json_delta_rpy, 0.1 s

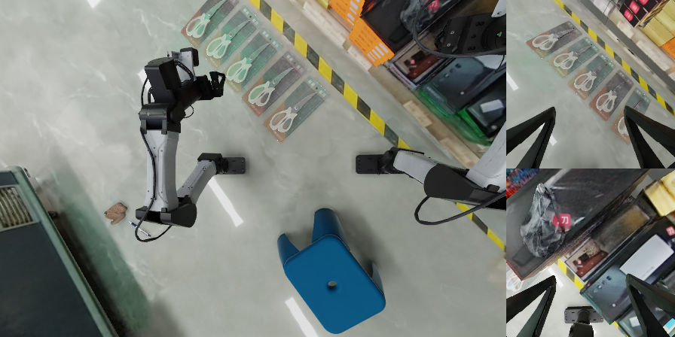R 278 -356 307, 44 0 -90, -1 -100 0, 98. L 277 266 234, 61 -20 -76, -8 -98 20, 96. Camera 23 -4 853, -4 21 -98, -2 -98 -21

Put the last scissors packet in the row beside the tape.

{"done": true}
